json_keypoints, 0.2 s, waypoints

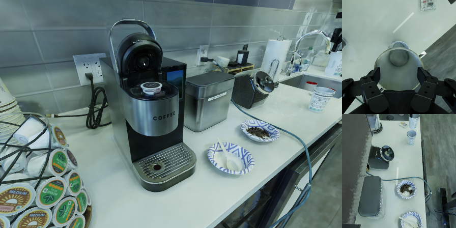R 592 -494 321, 0 0 -100, -67 -74 0, 65. Camera 332 640 435, 73 -47 -49, -54 -84 1
{"arm": {"points": [592.1, -494.2, 440.7, 620.4, -462.6, 320.7, 563.6, -526.0, 320.8]}}

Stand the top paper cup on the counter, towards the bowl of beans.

{"arm": {"points": [596.0, -486.0, 433.7, 624.6, -454.5, 313.6, 567.7, -518.0, 313.7]}}
